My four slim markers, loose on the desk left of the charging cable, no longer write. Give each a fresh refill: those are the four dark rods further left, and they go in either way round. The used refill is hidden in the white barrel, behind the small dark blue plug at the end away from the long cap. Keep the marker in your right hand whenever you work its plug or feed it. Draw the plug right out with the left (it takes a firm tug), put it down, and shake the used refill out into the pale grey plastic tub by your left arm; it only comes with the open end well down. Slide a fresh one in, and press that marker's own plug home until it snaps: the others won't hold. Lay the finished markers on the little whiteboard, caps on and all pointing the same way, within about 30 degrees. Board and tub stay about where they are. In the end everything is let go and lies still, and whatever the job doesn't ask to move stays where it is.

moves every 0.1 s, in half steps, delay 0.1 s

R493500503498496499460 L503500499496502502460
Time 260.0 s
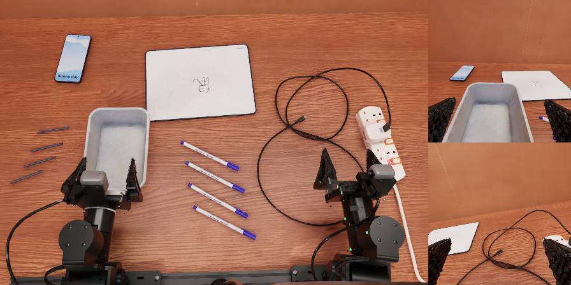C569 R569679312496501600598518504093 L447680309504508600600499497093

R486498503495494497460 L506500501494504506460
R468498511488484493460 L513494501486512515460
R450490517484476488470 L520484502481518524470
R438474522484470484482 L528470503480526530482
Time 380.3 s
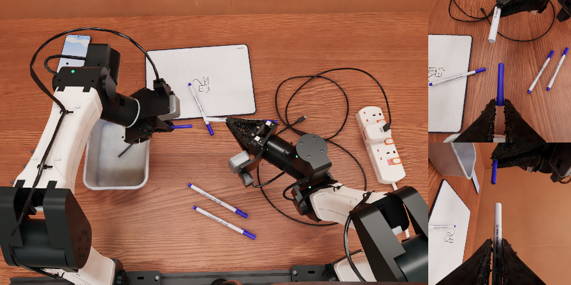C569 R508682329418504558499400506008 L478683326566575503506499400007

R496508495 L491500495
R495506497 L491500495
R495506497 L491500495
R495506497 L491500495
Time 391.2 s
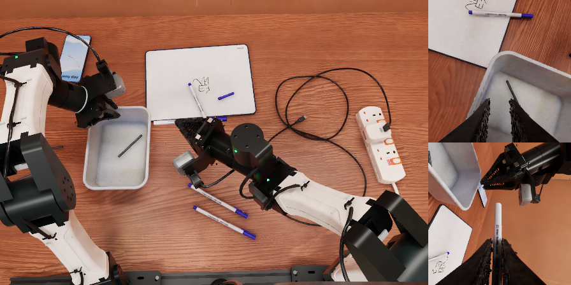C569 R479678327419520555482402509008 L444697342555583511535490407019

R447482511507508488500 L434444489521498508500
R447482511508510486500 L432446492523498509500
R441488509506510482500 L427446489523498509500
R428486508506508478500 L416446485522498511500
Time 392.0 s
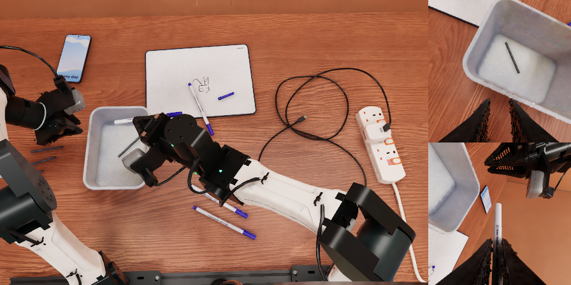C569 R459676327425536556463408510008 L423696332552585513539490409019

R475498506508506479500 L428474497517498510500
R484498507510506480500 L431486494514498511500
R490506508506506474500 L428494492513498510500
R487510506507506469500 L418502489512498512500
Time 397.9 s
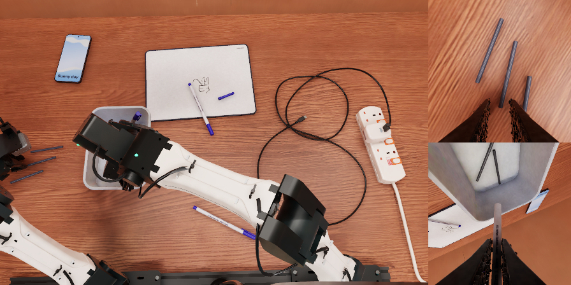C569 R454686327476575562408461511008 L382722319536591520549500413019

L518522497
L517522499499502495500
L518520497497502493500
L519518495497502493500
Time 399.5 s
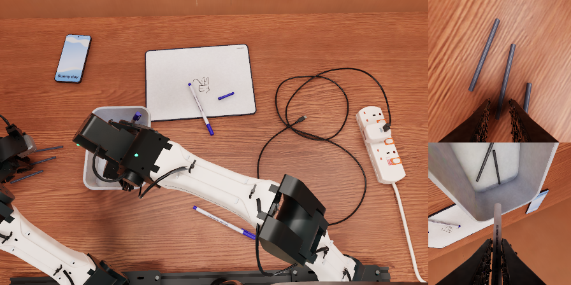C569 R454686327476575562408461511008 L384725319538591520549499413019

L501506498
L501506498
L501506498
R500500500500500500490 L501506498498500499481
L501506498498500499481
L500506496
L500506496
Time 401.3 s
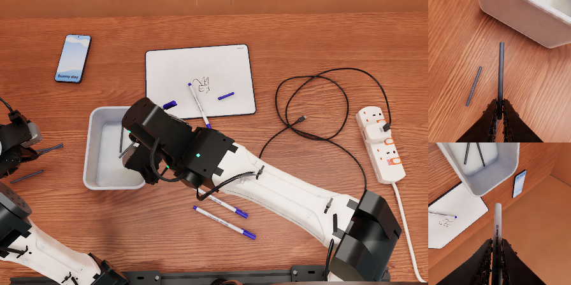C569 R468671327455564563424436510008 L398703318542589519547497412004

R544476489495498527493 L545422506509496501497
R546468490500498535493 L558424504509496501497
R560468489499498537493 L572420503507498500497
R546468490499498530493 L557428501506498501497
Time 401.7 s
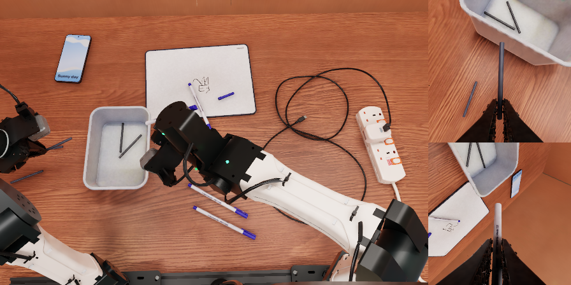C569 R475672326447559561432428511008 L407696319544588518546495411004

R541472490498496531493 L559438503508498502497
R542478488498496534493 L567446500505498503497
R556486489497496536493 L583444501506500501497
R541480490497496528493 L562448502508498502497
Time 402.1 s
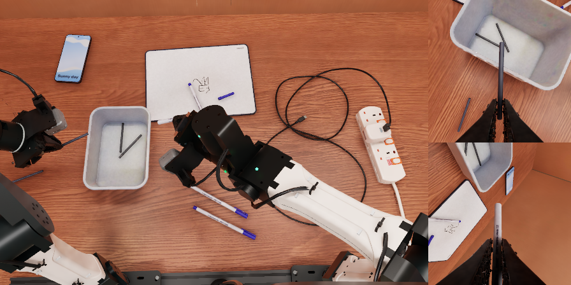C569 R483673326439550561443419510008 L418691320546588516543494410004

R538482487496496530493 L561454504508498502497
R538484487498496534493 L568460503508498502497
R548490489497496536493 L584458503508500502496
R537488489497496528493 L562458502508498502497
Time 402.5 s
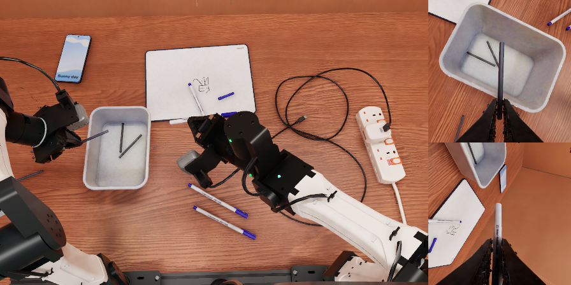C569 R490675326432541561454412509008 L430688320547587513540493409004

R532490489497494528493 L561458504508496502496
R534492490498492534493 L567464505508496502496
R545498492497494536493 L583464505508498502496
R530498488495494527493 L560464501508496502497
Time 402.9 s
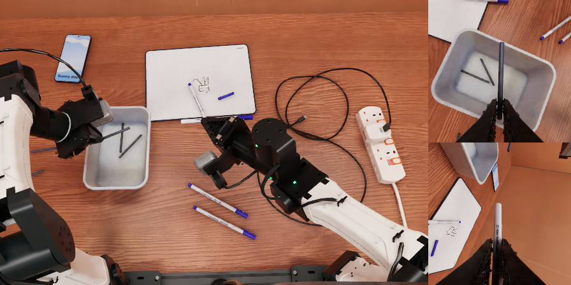C569 R496677327427531561467406508008 L442687322547588512537493407004

R524498487495492527493 L557466501508496502497
R524496491500492531493 L565468504507496504497
R533510496498492531493 L580468506506500506497
R523522493490492520493 L556468500506496506497
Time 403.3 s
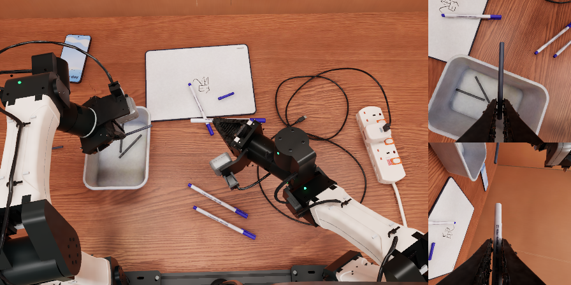C569 R502677327422517561482402504008 L455686323547588510534493406004

R518526492489492519493 L549470504508494507496
R515512495493492519493 L550470506511494509497
R515516498491494518493 L555470505509496508497
R511514497492496514493 L537470501509494508496
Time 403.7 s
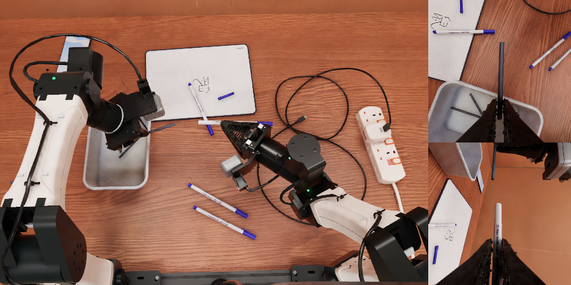C569 R505681327420510559491401504008 L466686324546589508531493405004

R507506497493496512493 L524470503510494506496
R507500497494498510493 L520468502511494504496
R507498500495498509493 L520468502511494504497
R507498500495498509493 L517468503511494504496
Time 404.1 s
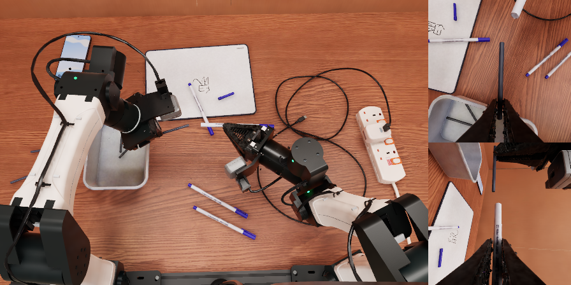C569 R506683327419507558495400506008 L473686324544589507531492405004

R506498501496498507493 L512468503511496504496
R504498500496500507493 L507468504512496503496
R503494499497500505493 L504466505514496504496
R504494500 L505466503515496502497
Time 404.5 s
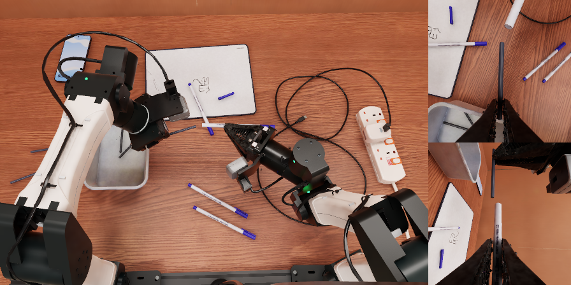C569 R507684327418506557497400506008 L476686324543590507531492405004

R503494499 L509466501513496501496
R503494499 L503466499512496503496
R502492501 L498468499512494503496
R502492501 L493468500512494503496
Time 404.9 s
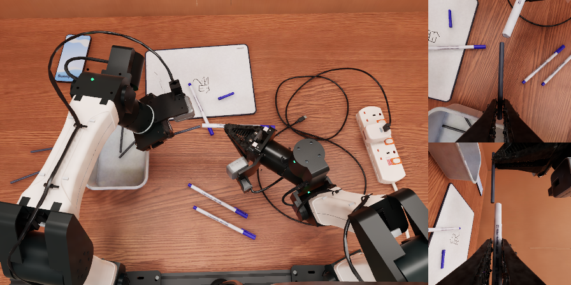C569 R507684327418506557498400507008 L478686323543590507531492405004

R502492501 L493466500513496501496
R502492501 L493466500513496501496
R500492500 L493468500513498501496
R500492500 L493472500511498502496
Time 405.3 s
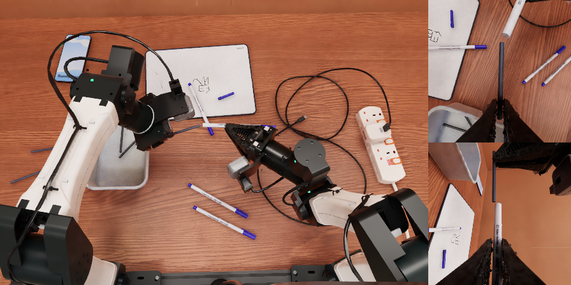C569 R507684327418506557498400508008 L478685324543590509532494406004

R500494500 L495484501506498501496
R500496500 L496496502
hold
hold
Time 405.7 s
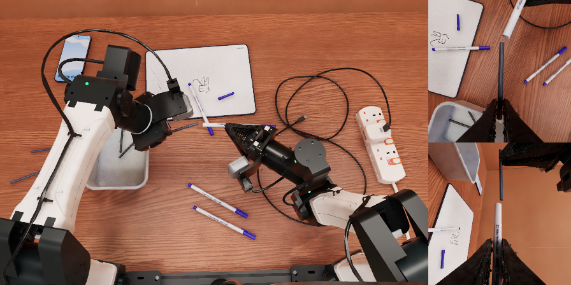C569 R507683327418505557499400508008 L478682323542590512533497406004

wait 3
L501500503
L501502505503502499496
L503502507
L502504504500504500496
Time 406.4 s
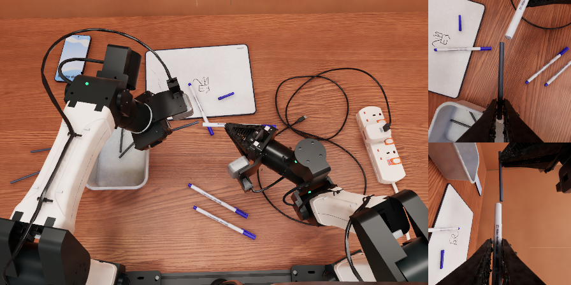C569 R507683327418505557499400507008 L478682324542590513533498406004

L502504501
L503504502
L503504502
L503504502
L502504501
L502504501
L502504501
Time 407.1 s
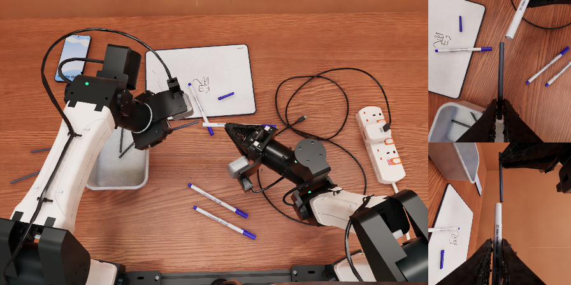C569 R507683327418505557499400507008 L478682324542590514532499405004

L502504501
L502504501
hold
hold
